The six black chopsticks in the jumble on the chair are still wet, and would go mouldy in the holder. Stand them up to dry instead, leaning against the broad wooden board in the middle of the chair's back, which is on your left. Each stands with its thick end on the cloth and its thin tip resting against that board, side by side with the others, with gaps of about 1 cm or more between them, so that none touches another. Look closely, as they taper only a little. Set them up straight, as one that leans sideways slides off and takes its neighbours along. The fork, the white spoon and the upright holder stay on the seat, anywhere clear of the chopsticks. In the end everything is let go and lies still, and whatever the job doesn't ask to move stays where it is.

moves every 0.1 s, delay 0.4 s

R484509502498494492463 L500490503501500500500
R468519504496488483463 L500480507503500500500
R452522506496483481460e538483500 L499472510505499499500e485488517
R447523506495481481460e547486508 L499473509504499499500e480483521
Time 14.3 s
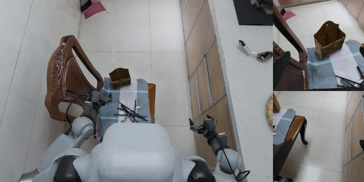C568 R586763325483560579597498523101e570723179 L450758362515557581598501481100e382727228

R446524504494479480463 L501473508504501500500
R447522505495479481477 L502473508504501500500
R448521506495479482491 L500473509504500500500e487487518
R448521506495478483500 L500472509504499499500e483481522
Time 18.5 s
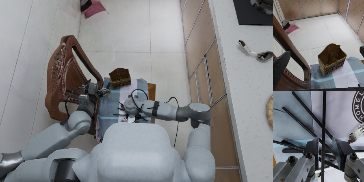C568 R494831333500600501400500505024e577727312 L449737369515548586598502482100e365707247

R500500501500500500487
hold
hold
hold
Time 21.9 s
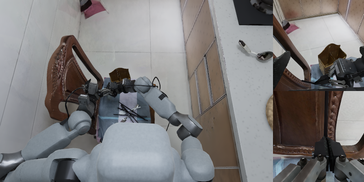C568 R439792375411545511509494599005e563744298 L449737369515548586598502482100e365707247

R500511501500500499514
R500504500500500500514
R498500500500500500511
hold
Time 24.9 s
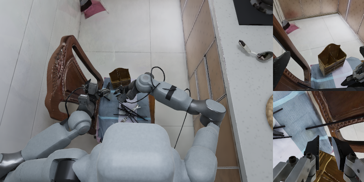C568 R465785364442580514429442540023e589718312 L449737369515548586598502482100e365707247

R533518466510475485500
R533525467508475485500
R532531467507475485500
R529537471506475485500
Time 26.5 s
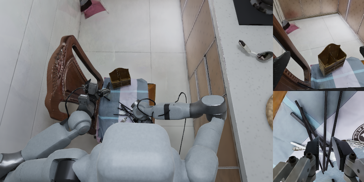C568 R499819332489599513427500432023e589711316 L449737369515548586598502482100e365707247

R500530503e483496512
R501527508
R502517505
R502512501e490495508
R499512502e488493510
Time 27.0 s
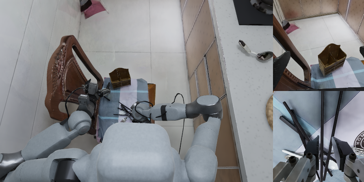C568 R497830333487599511427498431023e585712318 L449737369515548586598502482100e365707247

R501508503501500499476
R502503502501501499477
R500500500500500500487
R500500499500500500495
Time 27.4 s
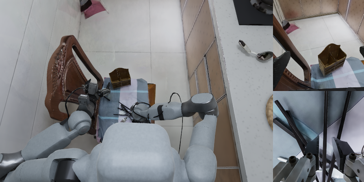C568 R497836334488599511427499431023e581712320 L449737369515548586598502482100e365707247

R500500500500500500495
R500500500500500500495
R500484500
R500468500
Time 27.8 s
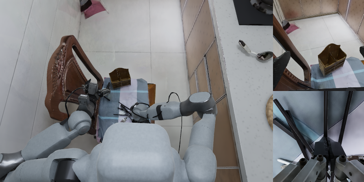C568 R497837334488599512427500432005e580711321 L449737369515548586598502482100e365707247

R498474502
R497490501e499490505
Re497495504
hold
hold
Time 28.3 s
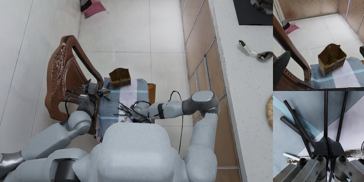C568 R497829335488599512427500432005e581708322 L449737369515548586598502482100e365707247

hold
R496487503498512504495
R493475505497524508495
R488469513497527511495
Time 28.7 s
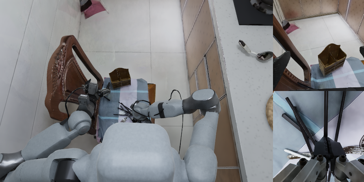C568 R498829334489599512427500432005e582706322 L449737369515548586598502482100e365707247

R483468512496526513495
R479468518496526514495
R476469519495525515495
R474470521493525514495
R473472522492525514495
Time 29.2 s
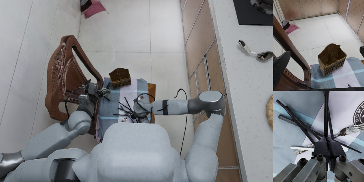C568 R493818338479597512408484464005e589706319 L449737369515548586598502482100e365707247

R471475525492525514495e500517491
R472477525490525514495e497520491
R471481523488525514495
R470482524488524514495
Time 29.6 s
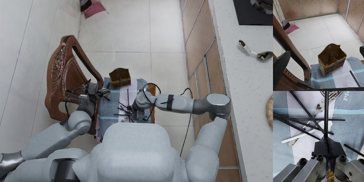C568 R482805346464592512407463502005e593708316 L449737369515548586598502482100e365707247

R471486522487523515495
R472489522487523515495
R474493519485523514495
R473495517484522514495
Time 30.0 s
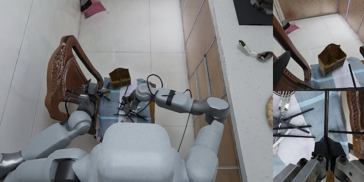C568 R469796355450586512424450541005e590715313 L449737369515548586598502482100e365707247

R475498516483521514495e480529487
R476500514482520514495e479529485
R477503512481519514495
R479505512480519514495
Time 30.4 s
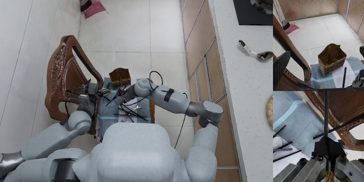C568 R457792363437576513454450573005e585724309 L449737369515548586598502482100e365707247

R482508511479518514495
R483510509479517514495
R482513508481514515495
R480516506482511517495
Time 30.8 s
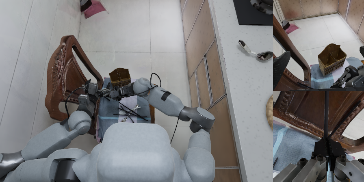C568 R448791366427567511482464592005e578733304 L449737369515548586598502482100e365707247

R482522506489507511495
R485527505497503504495
R489520504
R495517502e492496508
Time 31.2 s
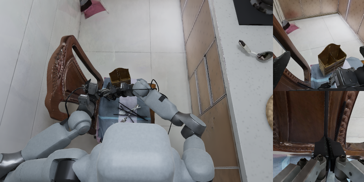C568 R439794369415552510507492599005e569742299 L449737369515548586598502482100e365707247

R499511501499500499514e499496507
R501506500500500498513
R501501501500500499510
hold
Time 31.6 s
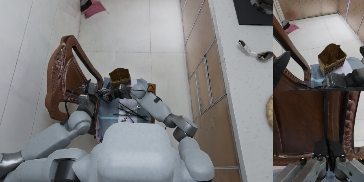C568 R433803370412546511511499599005e560744297 L449737369515548586598502482100e365707247

hold
hold
hold
hold
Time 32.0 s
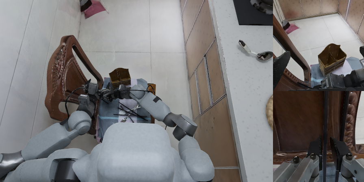C568 R433804370413547511511499599017e561744298 L449737369515548586598502482100e365707247

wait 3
R508497499
R516494497
R527490495495505494500
R532487492490510488500
R533480486490513486507
R535481480489514484507
R537488471490514486500e549468513
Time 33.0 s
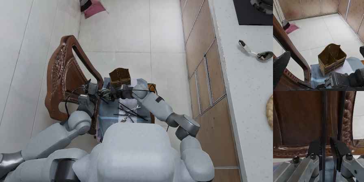C568 R439804370415551511513500599017e565743297 L449737369515548586598502482100e365707247

R537493469493514488500e560436539
R549511462493512483500e555429539
R555518455492512482500e543444524
R552522453494511484500e531467505
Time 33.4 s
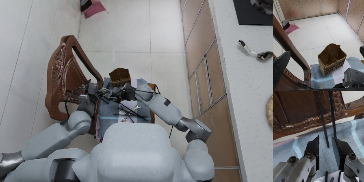C568 R455801365432571516535512593023e578741294 L449737369515548586598502482100e365707247

R540520457496509488500
R532520460496510491500
R532522461495511491500e511504485
R528528466495514489500e499509492
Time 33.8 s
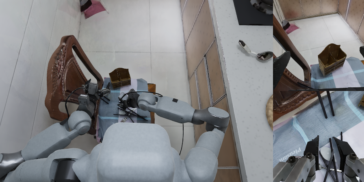C568 R478805351454586522557510582023e596723303 L449737369515548586598502482100e365707247

R524531473496516487500
R509519481497509493500
R500506492
hold
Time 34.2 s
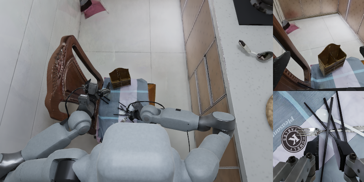C568 R491814339470592524570505571023e601723299 L449737369515548586598502482100e365707247

hold
hold
R497514506
R494528510
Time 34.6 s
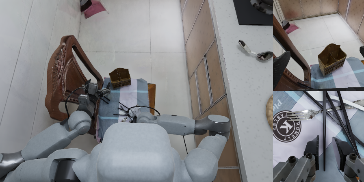C568 R496820333481595523578500563023e597727297 L449737369515548586598502482100e365707247

R496532508e485500514
R498530506e486496517
R498527509
R499517505
R500512503
R498512501e491492515
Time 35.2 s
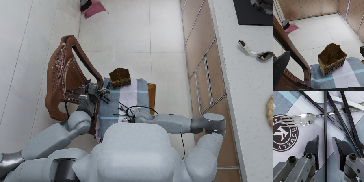C568 R493829336480595523578501562023e594729300 L449737369515548586598502482100e365707247

R499509500500499499476e492491515
R502502502501499498476
R500500500500500500486
R499500498500499500495
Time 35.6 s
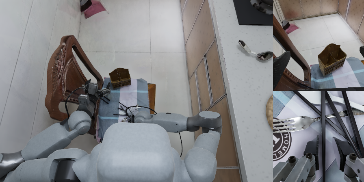C568 R492837338480595523578501562023e590728303 L449737369515548586598502482100e365707247

R499500499500499500495
R500500499500500500495
R500484499
R500468499
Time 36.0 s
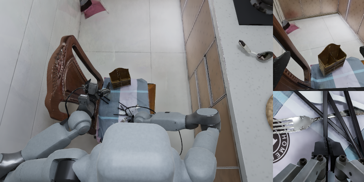C568 R492837339481595524578499563005e588726306 L449737369515548586598502482100e365707247

R496474502
R495490502e501492507
Re499495505
hold
hold
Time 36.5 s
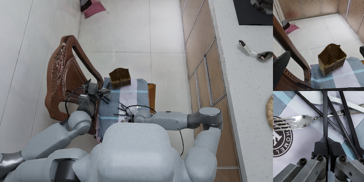C568 R493831338482595524578499563005e590724306 L449737369515548586598502482100e365707247

hold
R498488501497511505495
R496476503495523510495
R491470508495526513495
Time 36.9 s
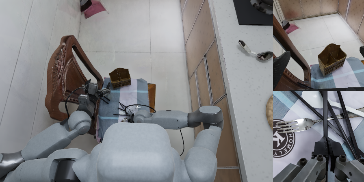C568 R492830338481595524578499563005e591723307 L449737369515548586598502482100e365707247

R486470509494524515495
R484471513493524515495
R484472515493525515495
R481474516492524515495
R480476515491524515495
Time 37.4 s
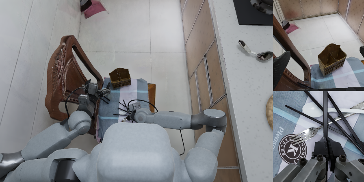C568 R489820340473594523593519532005e594725302 L449737369515548586598502482100e365707247

R478478518491524514495e488521487
R477481517489523514495e484523486
R476485516488523515495
R478487517488523515495
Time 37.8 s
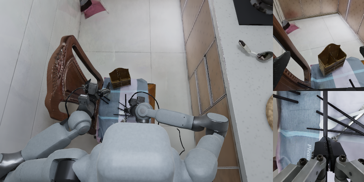C568 R482811344463590523592538498005e594729298 L449737369515548586598502482100e365707247

R478490515487523515495
R478492515486522514495
R477496514485522514495
R478498514485522514495e471521485
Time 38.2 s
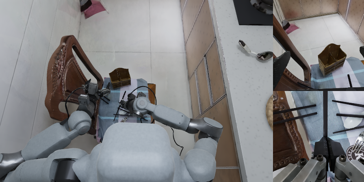C568 R470802350451584522572553456005e587738293 L449737369515548586598502482100e365707247

R479501511484521514495e470521482
R479502510483520514495
R481505509482520514495
R482507508481520514495
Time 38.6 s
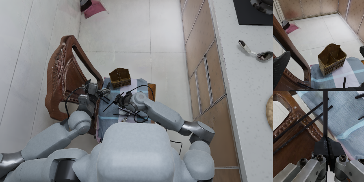C568 R460799354442579522546553429005e579744290 L449737369515548586598502482100e365707247

R484510506481519514495
R484510506481518514495e460515475
R483514505481515514495e458513475
R481516504483513516495
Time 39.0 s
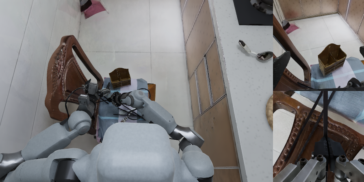C568 R450799357433572520513538408005e566752282 L449737369515548586598502482100e365707247

R483522504490507509495
R485526502496502502495
R487518501
R493515499
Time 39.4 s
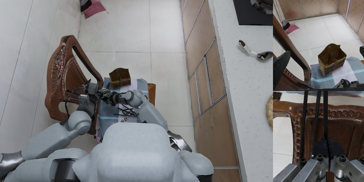C568 R441801360424562519485512402005e552756274 L449737369515548586598502482100e365707247

R498509499500499500514
R500503500500500500513
R500500501500500500510
hold
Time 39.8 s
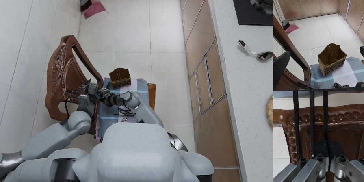C568 R435809361421559518481505402005e548756275 L449737369515548586598502482100e365707247

hold
hold
hold
hold
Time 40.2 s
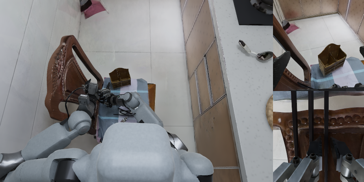C568 R435811360421559518481505402017e548756275 L449737369515548586598502482100e365707247

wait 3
R508497498
R516494496
R520493496507495496500e509504488
R518492496514489492500e512502492
R514490497518486491500
R513492498520484489500
R511492497520482489500
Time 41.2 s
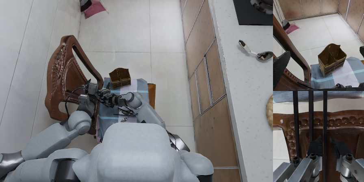C568 R439810359422560517483507402017e551756274 L449737369515548586598502482100e365707247

R510492497520481489500
R512494498519481488505
R511494497518480488505
R511494497518480489505
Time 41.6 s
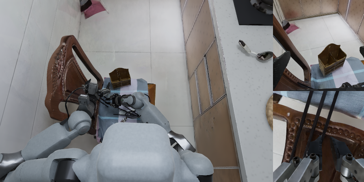C568 R446808358427566518511537408017e560755276 L449737369515548586598502482100e365707247

R512495497518480489500e525483521
R512497497517479489500e523482522
R511497499517479488500
R511499498516479489500
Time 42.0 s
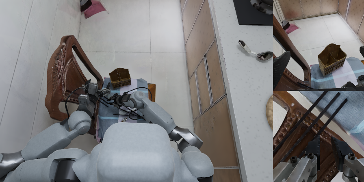C568 R452807357434573517543555429022e569750284 L449737369515548586598502482100e365707247

R511500496515478489500
R513503498515478489500
R511503498515477489500
R512506498514477489500
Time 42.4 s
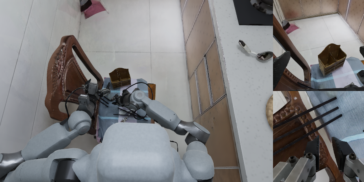C568 R458807356441579516570560461023e577744292 L449737369515548586598502482100e365707247

R512506498513477489500
R512509498513477489500
R512510498512477490500
R512513497511476489500
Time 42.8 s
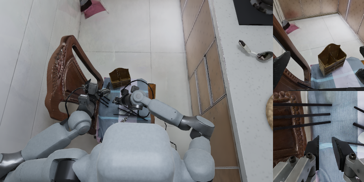C568 R463809356448584515584553495023e581738297 L449737369515548586598502482100e365707247

R513514500511476489500e503470527
R511515500510476489500e500467530
R513516501511475488500
R508516500509475489500
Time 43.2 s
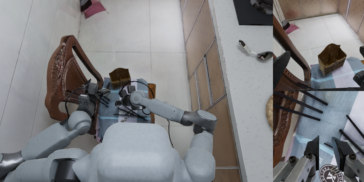C568 R468812356455588514586538535023e583731304 L449737369515548586598502482100e365707247

R506516499508475489500e485470528
R504514503508475490500e479464531
R504513504508474489500
R504508504505485493500
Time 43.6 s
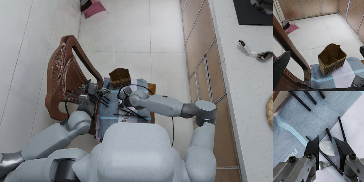C568 R472818356464592514571517569023e581720314 L449737369515548586598502482100e365707247

R502502502502496498500
R502501501
hold
hold
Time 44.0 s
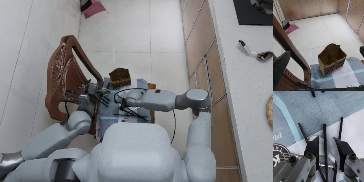C568 R473823357472595513542500591023e573710324 L449737369515548586598502482100e365707247

hold
R494513502
R489527504
R491530502
R495527503e476502505
R495524505e477499506
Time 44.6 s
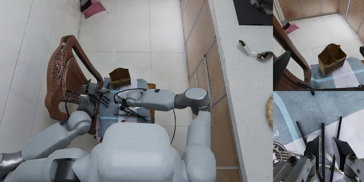C568 R472825358472595514542499591023e571710325 L449737369515548586598502482100e365707247

R499517505
R500513504
R498513501
R497508500499500500477
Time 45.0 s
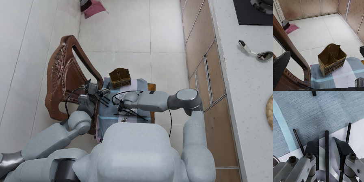C568 R468835358472595513542500591023e564712325 L449737369515548586598502482100e365707247

R499503500499500500477e495498502
R500501501500500500487
R500500501500500500494
R500500500500500500494
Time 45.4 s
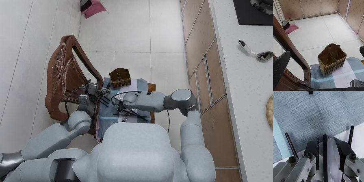C568 R468840360472595513542499591018e559713325 L449737369515548586598502482100e365707247

R500500500500500500494
R499498497
R497496495
R496497492
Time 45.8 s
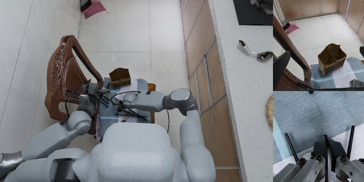C568 R468840360472595513542500591007e558713325 L449737369515548586598502482100e365707247

R496498493
R496499493
R497500494e496495503
R497501494e495495503
R498502495
